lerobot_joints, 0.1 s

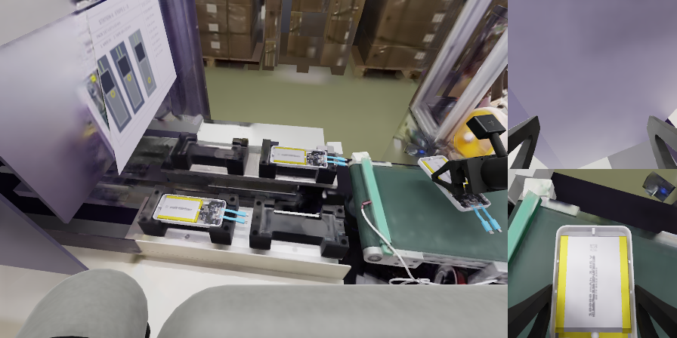R joints -89 79 -112 -98 89 8 -2, 429 -377 272, 63 10 -77, 17 -99 1, 67. L joints 44 17 125 -132 27 -37 -84, 162 463 503, 91 25 -32, -34 3 -94, 89. Torso joints 668. Base. Camera 62 59 676, 69 -1 -72, 0 -100 1
{"right_j1.pos": -89.5, "right_j2.pos": 79.3, "right_j3.pos": -111.9, "right_j4.pos": -98.3, "right_j5.pos": 89.4, "right_j6.pos": 7.7, "right_j7.pos": -2.3, "right_grip.pos": 75, "left_j1.pos": 44.3, "left_j2.pos": 16.8, "left_j3.pos": 124.9, "left_j4.pos": -131.6, "left_j5.pos": 27.4, "left_j6.pos": -37.1, "left_j7.pos": -83.8, "left_grip.pos": 99, "t1.pos": 667.7, "forward.pos": 0.0, "left.pos": 0.0, "turn_left.pos": 0.0}

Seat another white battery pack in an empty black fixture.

{"right_j1.pos": -90.3, "right_j2.pos": 75.6, "right_j3.pos": -111.9, "right_j4.pos": -100.2, "right_j5.pos": 86.2, "right_j6.pos": 8.1, "right_j7.pos": -4.0, "right_grip.pos": 61, "left_j1.pos": 44.3, "left_j2.pos": 16.8, "left_j3.pos": 124.9, "left_j4.pos": -131.6, "left_j5.pos": 27.4, "left_j6.pos": -37.1, "left_j7.pos": -83.8, "left_grip.pos": 99, "t1.pos": 667.7, "forward.pos": 0.0, "left.pos": 0.0, "turn_left.pos": 0.0}
